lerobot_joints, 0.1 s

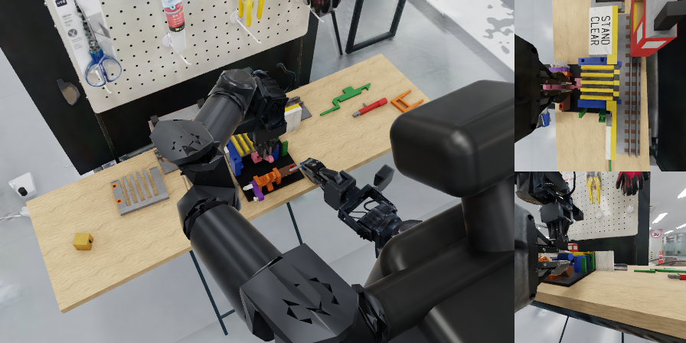R joints 7 -23 47 -100 -108 -32 10, 431 -65 171, 96 27 -7, -7 -1 -100, 15. L joints -72 8 -86 -46 151 49 71, 505 19 200, 1 0 -100, 0 -100 0, 9. Camera -75 335 1080, 50 -26 -83, -45 -89 0
{"right_j1.pos": 7.2, "right_j2.pos": -22.7, "right_j3.pos": 46.7, "right_j4.pos": -99.9, "right_j5.pos": -107.5, "right_j6.pos": -31.8, "right_j7.pos": 10.4, "right_grip.pos": 14, "left_j1.pos": -72.3, "left_j2.pos": 7.9, "left_j3.pos": -85.8, "left_j4.pos": -46.2, "left_j5.pos": 151.0, "left_j6.pos": 48.9, "left_j7.pos": 71.2, "left_grip.pos": 9}

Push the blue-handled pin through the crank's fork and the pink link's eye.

{"right_j1.pos": 7.2, "right_j2.pos": -22.7, "right_j3.pos": 46.7, "right_j4.pos": -99.9, "right_j5.pos": -107.5, "right_j6.pos": -31.8, "right_j7.pos": 10.4, "right_grip.pos": 0, "left_j1.pos": -73.8, "left_j2.pos": 9.1, "left_j3.pos": -89.3, "left_j4.pos": -47.7, "left_j5.pos": 153.3, "left_j6.pos": 48.0, "left_j7.pos": 69.8, "left_grip.pos": 0}
